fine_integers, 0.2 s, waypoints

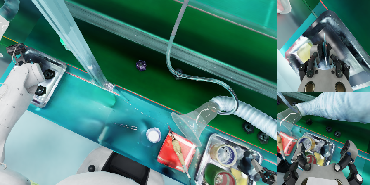R 349 -444 173, 73 32 -61, 38 -92 -2, 121. L 329 636 19, 27 56 -78, 77 -62 -18, 11. Camera 231 25 907, 20 9 -98, 40 -92 0
34871,-44392,17280,-26061,-5038,-12812,12060,32908,63618,1948,-23940,-10584,-7003,1095

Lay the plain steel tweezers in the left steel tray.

34871,-44392,17280,-26061,-5038,-12812,12060,32977,63381,1793,-23991,-10756,-6925,5054
